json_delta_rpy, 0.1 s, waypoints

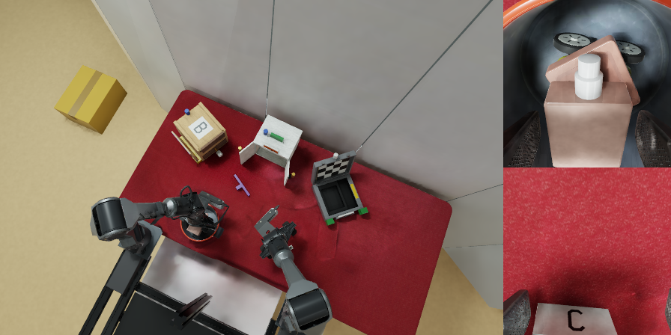R 204 -156 55, 14 -8 -99, 92 -36 16, 87. L 129 143 70, -17 1 -99, -1 -100 -1, 63. Camera 99 -110 1290, 24 13 -96, 42 -91 -1

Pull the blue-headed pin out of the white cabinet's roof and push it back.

{"right": {"position": {"x": -12.8, "y": -9.0, "z": 6.5}, "rotation": {"roll": -13.5, "pitch": 9.7, "yaw": -2.4}}, "left": {"position": {"x": 18.5, "y": -11.6, "z": 37.8}, "rotation": {"roll": -4.2, "pitch": -2.0, "yaw": -2.7}, "grip": 0.64}}
